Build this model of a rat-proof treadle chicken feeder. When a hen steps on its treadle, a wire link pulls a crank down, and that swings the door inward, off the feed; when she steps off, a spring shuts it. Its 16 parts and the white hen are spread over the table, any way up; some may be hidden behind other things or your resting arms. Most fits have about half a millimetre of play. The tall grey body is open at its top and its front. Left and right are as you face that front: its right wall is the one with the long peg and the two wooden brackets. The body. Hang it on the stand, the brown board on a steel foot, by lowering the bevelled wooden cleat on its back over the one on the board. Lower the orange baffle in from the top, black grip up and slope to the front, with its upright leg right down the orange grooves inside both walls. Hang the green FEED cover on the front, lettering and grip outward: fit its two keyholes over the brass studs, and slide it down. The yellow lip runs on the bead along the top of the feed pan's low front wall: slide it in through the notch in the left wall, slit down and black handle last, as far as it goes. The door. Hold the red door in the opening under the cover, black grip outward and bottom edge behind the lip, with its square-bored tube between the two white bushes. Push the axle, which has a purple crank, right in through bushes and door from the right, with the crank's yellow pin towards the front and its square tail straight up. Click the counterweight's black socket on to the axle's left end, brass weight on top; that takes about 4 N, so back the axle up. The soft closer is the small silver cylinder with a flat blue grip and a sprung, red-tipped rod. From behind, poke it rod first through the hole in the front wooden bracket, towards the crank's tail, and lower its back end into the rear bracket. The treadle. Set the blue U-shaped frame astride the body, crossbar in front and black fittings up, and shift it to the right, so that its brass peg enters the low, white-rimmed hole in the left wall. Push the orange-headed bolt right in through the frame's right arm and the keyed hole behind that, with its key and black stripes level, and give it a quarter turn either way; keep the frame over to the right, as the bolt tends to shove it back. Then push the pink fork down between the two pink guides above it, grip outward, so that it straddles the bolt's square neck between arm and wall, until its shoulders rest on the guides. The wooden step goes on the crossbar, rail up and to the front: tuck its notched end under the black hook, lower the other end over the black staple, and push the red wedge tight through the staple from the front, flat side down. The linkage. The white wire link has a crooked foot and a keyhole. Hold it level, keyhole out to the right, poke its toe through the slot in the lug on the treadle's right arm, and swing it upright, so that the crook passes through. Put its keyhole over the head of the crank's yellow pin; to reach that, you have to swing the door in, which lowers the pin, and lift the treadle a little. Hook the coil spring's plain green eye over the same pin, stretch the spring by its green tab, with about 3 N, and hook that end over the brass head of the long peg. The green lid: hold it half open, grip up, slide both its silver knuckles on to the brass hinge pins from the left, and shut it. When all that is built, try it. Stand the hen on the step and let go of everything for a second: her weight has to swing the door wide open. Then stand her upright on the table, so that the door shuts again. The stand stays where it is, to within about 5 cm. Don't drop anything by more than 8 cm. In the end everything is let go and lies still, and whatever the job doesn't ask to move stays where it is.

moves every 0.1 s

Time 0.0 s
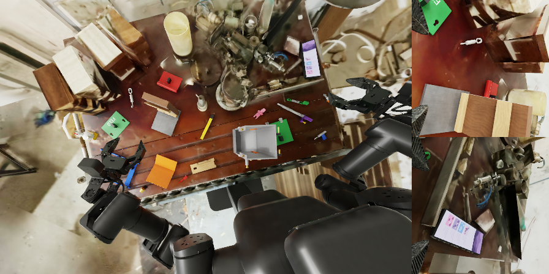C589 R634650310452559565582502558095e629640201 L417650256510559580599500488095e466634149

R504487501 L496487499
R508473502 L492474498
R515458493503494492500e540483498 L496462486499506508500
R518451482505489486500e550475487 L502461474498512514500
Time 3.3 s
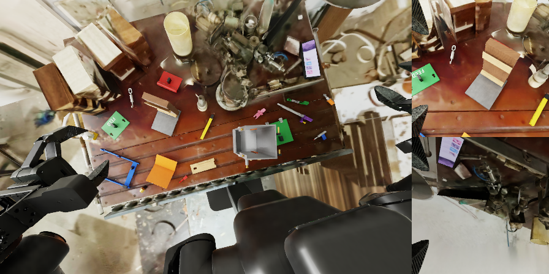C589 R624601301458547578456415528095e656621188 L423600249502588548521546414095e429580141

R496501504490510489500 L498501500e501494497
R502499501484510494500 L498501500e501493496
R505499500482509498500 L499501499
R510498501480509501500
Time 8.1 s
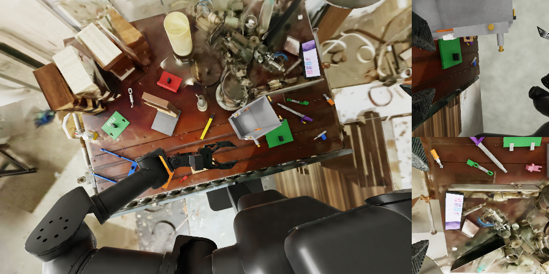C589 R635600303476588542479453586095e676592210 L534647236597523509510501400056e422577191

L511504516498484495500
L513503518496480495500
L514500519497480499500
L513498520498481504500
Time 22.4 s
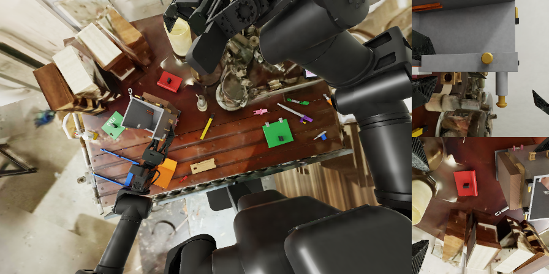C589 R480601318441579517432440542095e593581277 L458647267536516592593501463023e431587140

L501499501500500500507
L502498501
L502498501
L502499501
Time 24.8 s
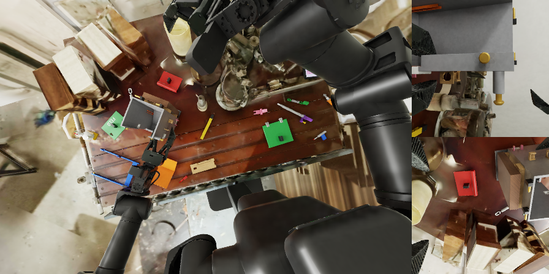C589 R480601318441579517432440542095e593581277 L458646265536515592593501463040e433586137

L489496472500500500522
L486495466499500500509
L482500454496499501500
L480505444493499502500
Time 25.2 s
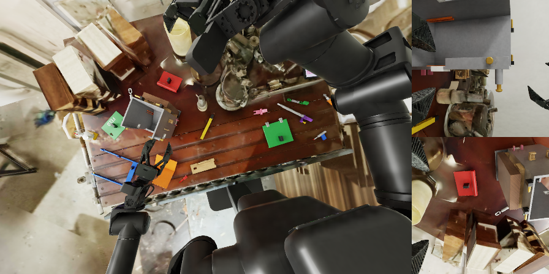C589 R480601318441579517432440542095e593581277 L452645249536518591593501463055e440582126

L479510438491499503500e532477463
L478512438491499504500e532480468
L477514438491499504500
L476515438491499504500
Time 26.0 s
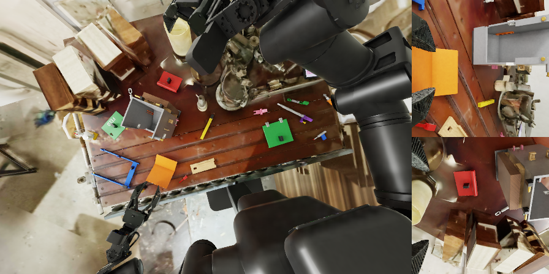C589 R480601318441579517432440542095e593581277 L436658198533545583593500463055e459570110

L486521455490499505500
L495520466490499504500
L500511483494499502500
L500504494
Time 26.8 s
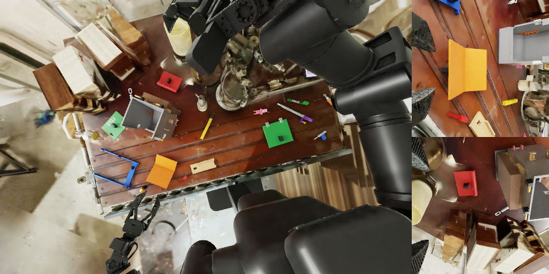C589 R480601318441579517432440542095e593581277 L434665187529555578594500465051e462568109

L504507509501500499461
L506508513501501499470
L506509514501501500488
L506508514
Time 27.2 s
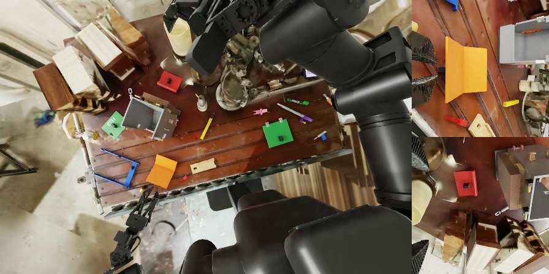C589 R480601318441579517432440542095e593581277 L436668191530554579593501464018e460571109

L507508514
L507508515
L507509516
L507509516
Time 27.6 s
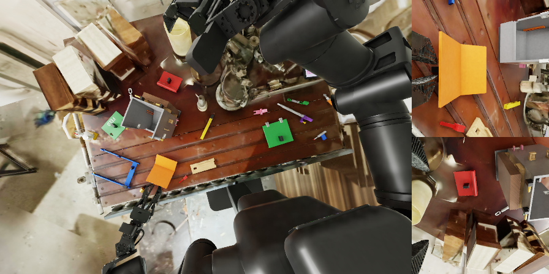C589 R480601318441579517432440542095e593581277 L438672196530554579593501464018e459573110

L507508515
L505506511
L504504508e501508500
L502502505e502506499
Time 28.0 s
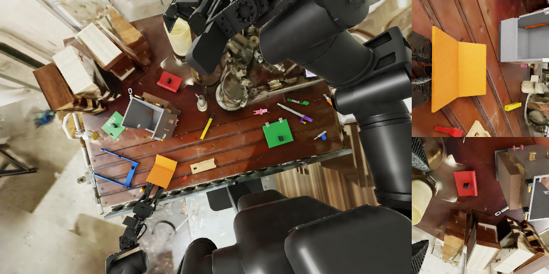C589 R480601318441579517432440542095e593581277 L439674200530554579593500464018e458576111

L502500503
hold
hold
hold
L501500501501500499483
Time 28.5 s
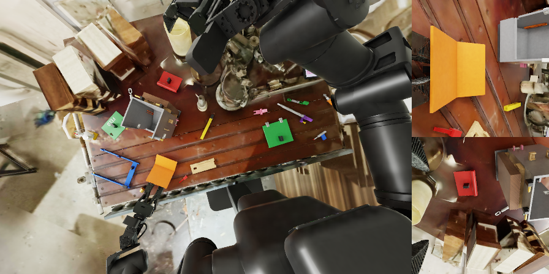C589 R480601318441579517432440542095e593581277 L440674200530554579593500464015e459576111

L501500501501500499483
L499500500500499500489
L499500500500499500492
L499500500500500500492
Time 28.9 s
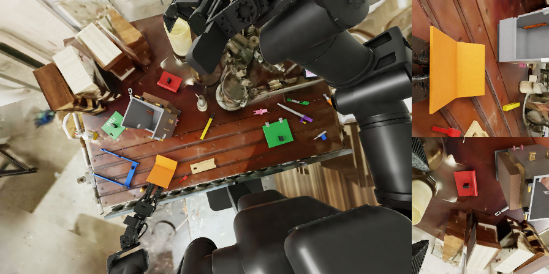C589 R480601318441579517432440542095e593581277 L440674201530553579593500464009e459576110

L499500500500500500492
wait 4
L499490500
L499481500
L492473501502505508492
L485471501503509515492
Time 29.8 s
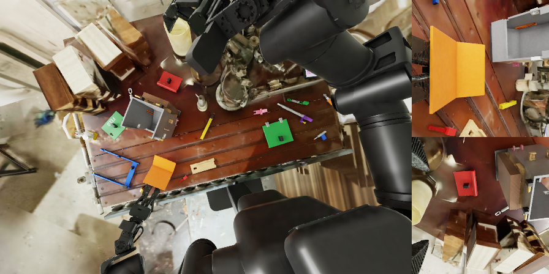C589 R480601318441579517432440542095e593581277 L437667201530554579592507460009e460572110

L479467507505513521492
L477466511506515525492
L477460518507515527492e506499497
L480456522507515526492e506500497
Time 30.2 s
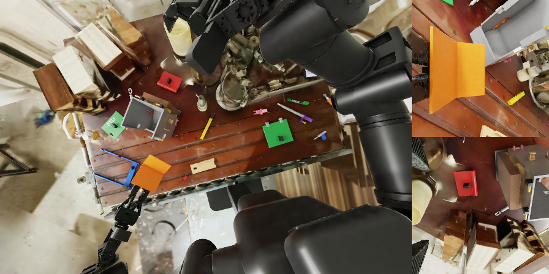C589 R480601318441579517432440542095e593581277 L429653205526559576573540444009e461569109

L484451529507516526492
L487450530507516527492
L490447533508516527492
L492446533507516526492
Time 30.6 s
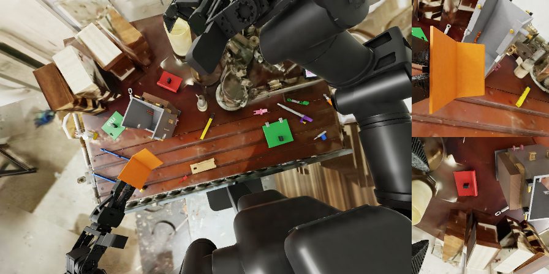C589 R480601318441579517432440542095e593581277 L423634217521562575538566435009e460569109

L496445535507517526492
L499447536507517527492e488513507
L501448536507517527492e485516509
L503447537508517526492
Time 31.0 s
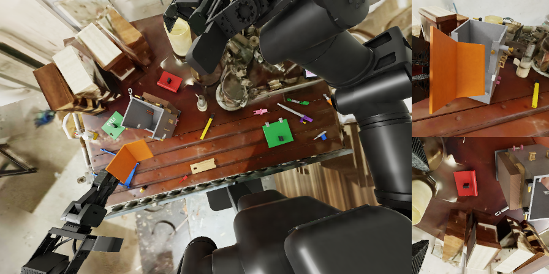C589 R480601318441579517432440542095e593581277 L422614230515563576495577437009e455572113

L506451535508517526492
L508455533507516527492
L510458532507516527492
L512461531507517526492
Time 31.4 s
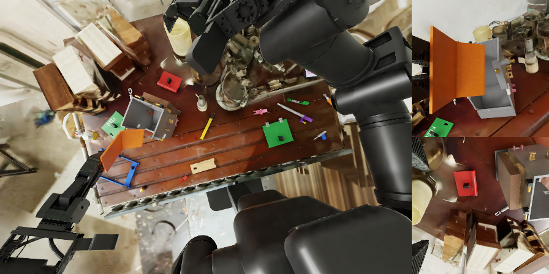C589 R480601318441579517432440542095e593581277 L425598243509562578453572449009e446574120

L515466529507517526492
L516469528507517526492
L519475526507517526492
L520479525507517525492
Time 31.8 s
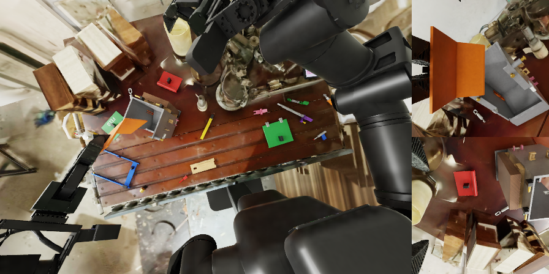C589 R480601318441579517432440542095e593581277 L430588254505558581419550469009e437575129

L523485522507517525492
L525489521507517526492
L528497518507517526492
L529503517507517526492e492513515
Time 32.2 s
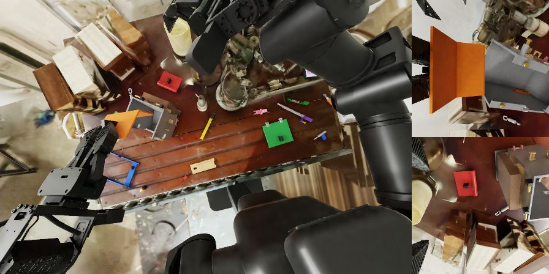C589 R480601318441579517432440542095e593581277 L439585263503552585402517493009e432578136

L525506513505513520492e495511511
L521504509503510514492
L511502504502505507492
L505501501
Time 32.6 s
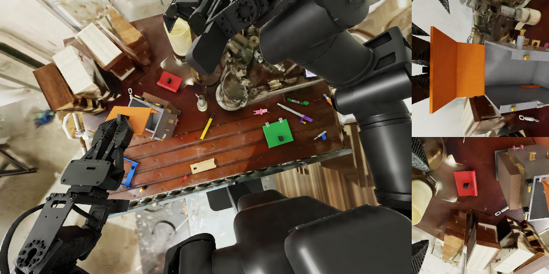C589 R480601318441579517432440542095e593581277 L445587266504550587400500505009e431581138

hold
hold
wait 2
L500502500
L500504500
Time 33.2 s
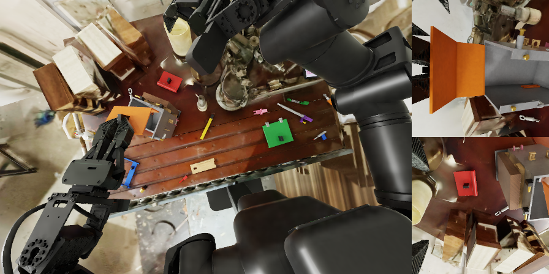C589 R480601318441579517432440542095e593581277 L445588266504550587400500505009e431581138

L501505500
L501504500
L501504500
L500505500
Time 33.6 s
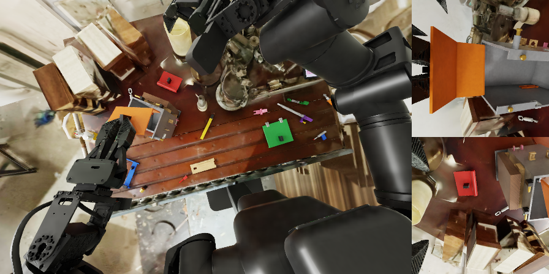C589 R480601318441579517432440542095e593581277 L445589266504550587400500505009e432582137

L500505500
L501504500
hold
hold
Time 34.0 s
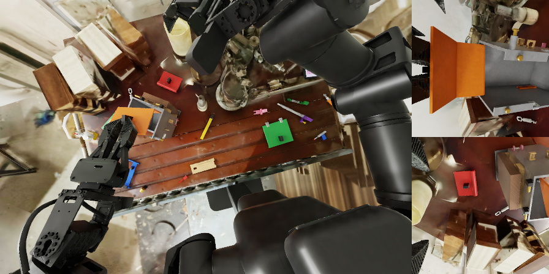C589 R480601318441579517432440542095e593581277 L446591266504550587400500505009e432583137

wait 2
L498504501499506500492
L497509501499511500492
L495511502499512500492
L496512502500512499492
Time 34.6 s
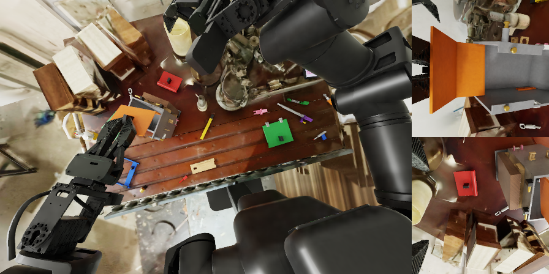C589 R480601318441579517432440542095e593581277 L445594267517550585402499521009e432584137

L496512502500512499492
L496513501499512499492
L497516502499509499492
L499520503499506499492
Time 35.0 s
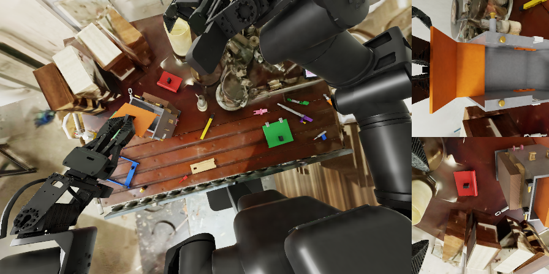C589 R480601318441579517432440542095e593581277 L444599268530550581407499536009e433585137

L500522502499503499492
L500523501
L500523500
L501522500
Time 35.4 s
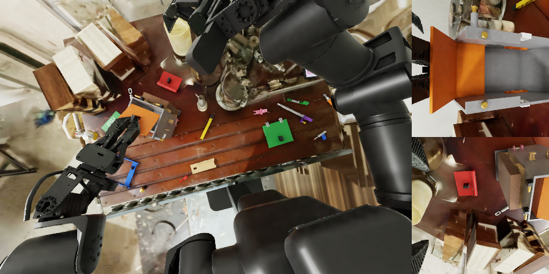C589 R480601318441579517432440542095e593581277 L444607269532550581407500537009e434587136

L501522499
L500522499
L500522499
L500522498
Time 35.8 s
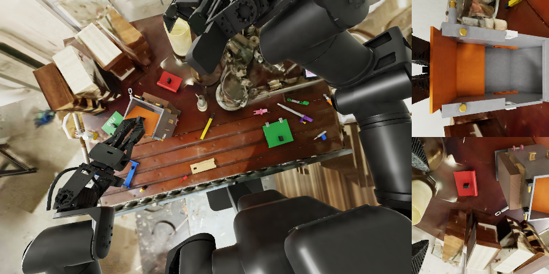C589 R480601318441579517432440542095e593581277 L444615269532550581407499537009e435588134

L500515498
L500507499
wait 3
L500503499
L500505498
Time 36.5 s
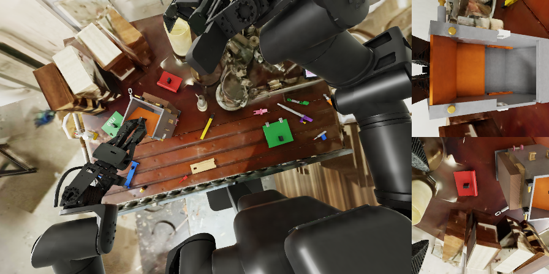C589 R480601318441579517432440542095e593581277 L444617268532550580407500537009e436588134

L500506498
L500505499
L500503499
L500503499
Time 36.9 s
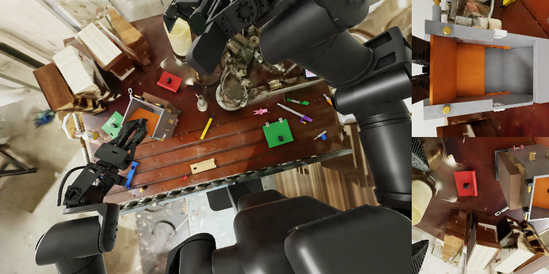C589 R480601318441579517432440542095e593581277 L444619268532550580407500537009e436588133

L500503499
L500504499
L500505499
L500506499
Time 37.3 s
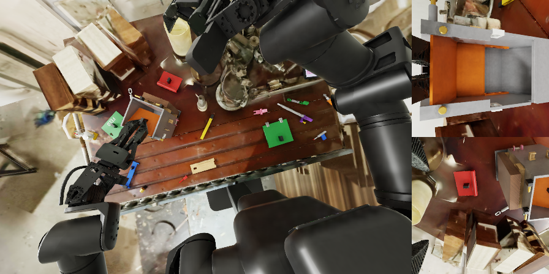C589 R480601318441579517432440542095e593581277 L444620268532550580407500537009e436588133

L500505499
L500503499
L500502499
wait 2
L500508499
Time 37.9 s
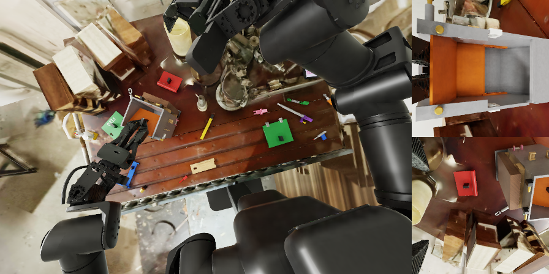C589 R480601318441579517432440542095e593581277 L444621268532550580407500537009e436588133

L500515499
L500518499
L500518499
L500518499
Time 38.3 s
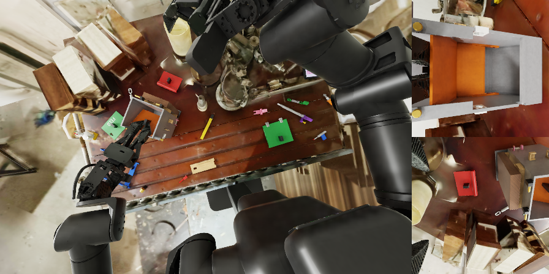C589 R480601318441579517432440542095e593581277 L444628268532550580407500537009e437589132

L500518499
L500516499
L500513499
L500510499
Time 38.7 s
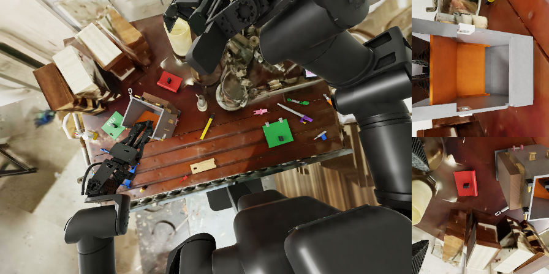C589 R480601318441579517432440542095e593581277 L444633268532550581407500537009e437589132

L500508499
L500505499
L500503499
L500503499
L500503499
L500502499
L500502499
L500502499
L500502499
L500502499
L500502499
L500502499
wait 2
L500501500500500500514
